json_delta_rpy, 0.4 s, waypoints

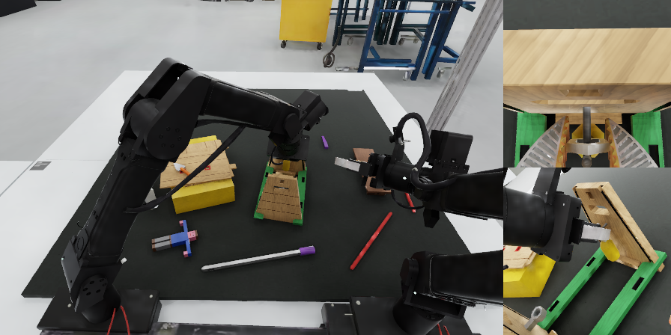R 278 -212 168, 68 69 -27, 52 -70 -49, 89. L 409 -84 90, 61 -9 -79, -17 -99 -1, 19. Camera -208 -4 563, 76 3 -65, 4 -100 0

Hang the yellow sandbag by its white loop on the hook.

{"right": {"position": {"x": -0.3, "y": 0.4, "z": 0.1}, "rotation": {"roll": -0.1, "pitch": -0.3, "yaw": -0.3}, "grip": 1.00}, "left": {"position": {"x": 0.9, "y": -1.0, "z": -2.6}, "rotation": {"roll": -0.3, "pitch": 0.2, "yaw": -0.1}, "grip": 0.00}}
